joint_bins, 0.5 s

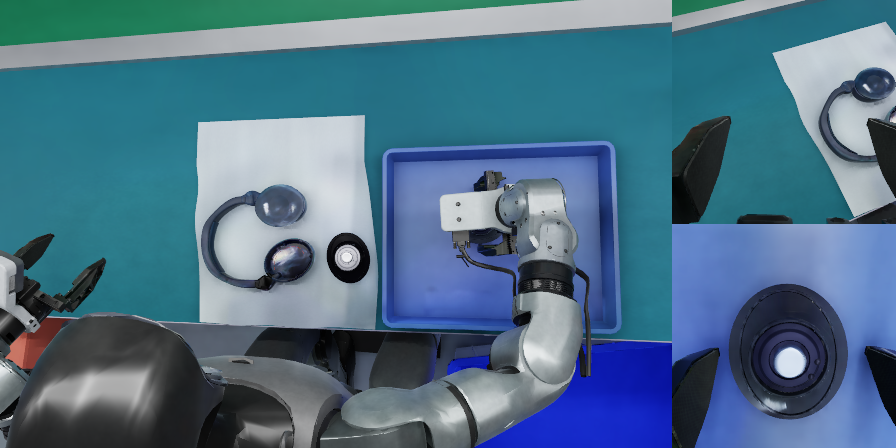R joints -36 -50 28 35 -14 -18 71, 239 -239 17, -3 32 -95, 100 7 0, 82. L joints 16 39 75 -50 -14 77 -84, 154 286 227, 75 -29 -60, -33 -94 3, 82. Camera 155 -192 850, 8 20 -98, 5 -98 -20

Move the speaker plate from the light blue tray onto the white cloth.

127 129 128 130 127 127 128 255 128 128 128 128 128 128 128 255
